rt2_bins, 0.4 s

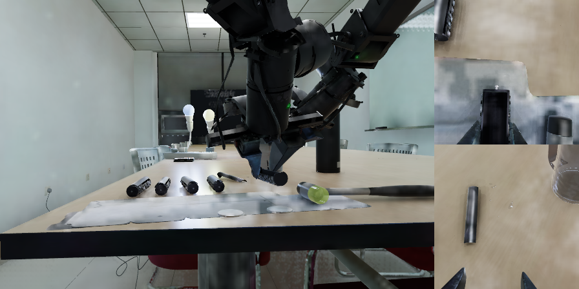R 562 -141 90, 59 51 -63, 54 -82 -17, 38. L 388 -77 48, 59 -3 -81, 20 -96 18, 20. Camera -46 -13 97, 100 2 -2, 2 -100 -1

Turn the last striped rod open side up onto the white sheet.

0 136 123 125 112 120 131 148 127 127 116 131 128 129 255
